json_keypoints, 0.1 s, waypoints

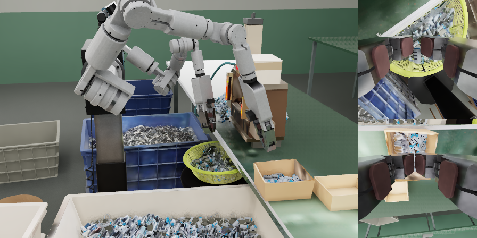R 595 -517 177, 34 8 -94, -1 100 8, 17. L 492 -5 38, 15 -26 -95, -57 -81 13, 17. Camera 84 -1769 769, 13 93 -34, 99 -14 0
{"right": {"points": [553.6, -526.5, 288.9, 594.9, -535.1, 175.1, 594.6, -498.1, 178.2]}, "left": {"points": [473.7, 26.5, 152.7, 481.1, -19.7, 40.6, 502.3, 10.2, 35.8]}}

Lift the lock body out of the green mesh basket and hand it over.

{"right": {"points": [553.7, -527.8, 288.8, 595.1, -534.7, 174.9, 594.5, -498.0, 178.4]}, "left": {"points": [488.6, 38.1, 159.6, 496.4, -7.7, 47.5, 517.1, 22.2, 42.7]}}
